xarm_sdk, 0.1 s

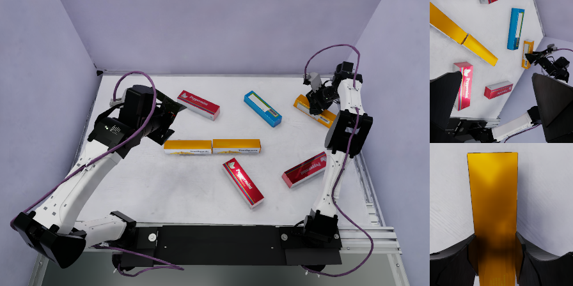R 536 -419 34, 35 37 -86, 73 -68 0, 37. L 297 130 308, 73 -23 -64, 48 -49 73, 86. Camera -160 6 960, 49 1 -87, 0 -100 -1
right.set_servo_cartesian([536.2, -419.1, 34.3, 179.7, -30.9, 47.1])
right.set_gripper_position(348)
left.set_servo_cartesian([296.9, 130.1, 308.0, 131.2, -14.2, 60.3])
left.set_gripper_position(803)

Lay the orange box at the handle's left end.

right.set_servo_cartesian([532.3, -407.7, 71.2, 180.3, -32.6, 45.9])
right.set_gripper_position(283)
left.set_servo_cartesian([342.5, 81.9, 306.7, 120.7, -12.9, 63.2])
left.set_gripper_position(799)
